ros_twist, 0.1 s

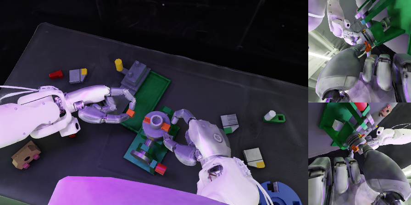R 387 9 171, 21 69 -70, -95 30 1, 30, tips -45 -74 199, -41 -110 199, -21 -75 99, -2 -79 92, 15 -87 82. L 408 123 166, -19 -93 -32, 98 -15 -14, 13, tips -41 86 193, -42 108 195, -20 75 102, 0 77 96, 19 83 84. Camera 187 3 796, 38 9 -92, 24 -97 0

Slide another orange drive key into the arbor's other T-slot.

right_twist: {linear: {x: 0.000, y: 0.000, z: 0.000}, angular: {x: 0.00, y: 0.00, z: 0.00}}
right_gripper: {position: 0.032}
right_thumb: {thumb_x: 0.000, thumb_y: 0.000, thumb_z: 0.000}
right_index: {index_x: 0.000, index_y: 0.000, index_z: 0.000}
right_middle: {middle_x: 0.000, middle_y: 0.000, middle_z: 0.000}
right_ring: {ring_x: 0.000, ring_y: 0.000, ring_z: 0.000}
right_little: {little_x: 0.000, little_y: 0.000, little_z: 0.000}
left_twist: {linear: {x: -0.007, y: -0.021, z: 0.005}, angular: {x: 0.00, y: 0.00, z: 0.00}}
left_gripper: {position: 0.000}
left_thumb: {thumb_x: 0.000, thumb_y: 0.000, thumb_z: 0.000}
left_index: {index_x: 0.000, index_y: 0.000, index_z: 0.000}
left_middle: {middle_x: 0.000, middle_y: 0.000, middle_z: 0.000}
left_ring: {ring_x: 0.000, ring_y: 0.000, ring_z: 0.000}
left_little: {little_x: 0.000, little_y: 0.000, little_z: 0.000}
